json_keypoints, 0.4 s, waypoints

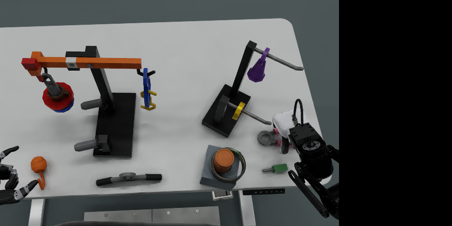R 392 -381 40, -2 26 -97, 100 0 -2, 69, tips -69 101 190, -72 187 203, -73 119 151, -92 124 140, -112 128 130. L 320 275 161, 48 -85 20, 87 49 -2, 91, tips 46 89 183, 46 210 187, 53 127 144, 74 131 135, 95 135 126. Camera 82 -48 894, 44 -3 -90, -7 -100 0
{"right": {"points": [394.6, -411.7, 155.6, 347.5, -380.8, 40.7, 436.1, -380.5, 38.7], "thumb": [-68.7, 100.5, 189.9], "index": [-72.1, 186.6, 202.6], "middle": [-72.6, 119.0, 150.9], "ring": [-92.1, 123.8, 140.1], "little": [-111.7, 128.4, 129.9]}, "left": {"points": [261.9, 377.3, 137.3, 368.4, 302.2, 159.8, 271.7, 247.7, 161.7], "thumb": [46.1, 89.3, 182.6], "index": [46.1, 210.0, 187.1], "middle": [53.1, 126.6, 143.5], "ring": [74.0, 130.9, 134.8], "little": [94.5, 134.5, 126.3]}}

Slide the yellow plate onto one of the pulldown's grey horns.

{"right": {"points": [370.9, -451.2, 221.7, 331.3, -361.6, 142.0, 408.0, -372.5, 130.2], "thumb": [-68.7, 101.1, 189.7], "index": [-72.9, 183.5, 203.3]}}
